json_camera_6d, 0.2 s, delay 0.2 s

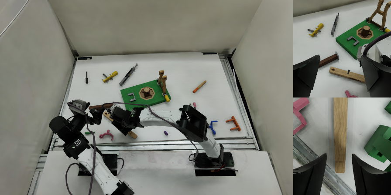R -115 170 955, -38 21 90, 61 -68 41, 46. L -249 44 815, 38 -75 54, 93 30 -23, 78. Camera 964, -3 -53 -85
{"right": {"position": [-0.115, 0.170, 0.955], "rotation": [-0.700, -0.702, -0.132, 0.607, -0.682, 0.409], "gripper": 0.046}, "left": {"position": [-0.249, 0.044, 0.815], "rotation": [-0.016, -0.590, -0.807, 0.926, 0.297, -0.235], "gripper": 0.078}}

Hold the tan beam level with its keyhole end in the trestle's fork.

{"right": {"position": [-0.119, 0.179, 0.980], "rotation": [-0.693, -0.708, -0.134, 0.612, -0.676, 0.410], "gripper": 0.046}, "left": {"position": [-0.250, 0.044, 0.815], "rotation": [-0.016, -0.590, -0.807, 0.926, 0.296, -0.235], "gripper": 0.078}}
